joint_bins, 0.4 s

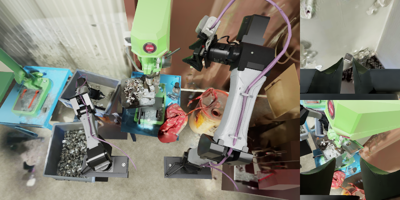R joints -16 87 117 -74 -65 -60, 330 -147 423, 54 79 -30, 84 -46 29, 52. L joints 27 188 148 -32 20 -45, 531 376 -251, 41 -17 -90, 84 -32 44, 19. Camera -82 -18 831, 48 1 -88, 2 -100 0

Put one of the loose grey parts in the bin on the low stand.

128 128 128 128 128 128 152 128 133 140 120 129 130 97
